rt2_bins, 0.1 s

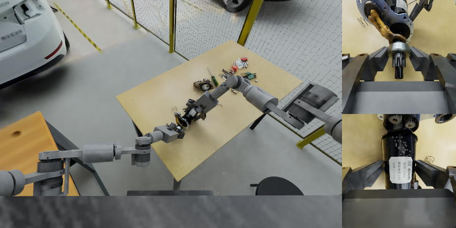R 676 -128 32, 6 45 -89, 53 74 41, 67. L 564 -47 46, 53 -44 -72, -57 -82 7, 44. Base. Camera 108 -1 869, 57 0 -82, 0 -100 0

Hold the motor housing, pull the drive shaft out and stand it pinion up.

0 129 127 133 128 128 128 0 128 129 132 128 128 128 255 128 128 128
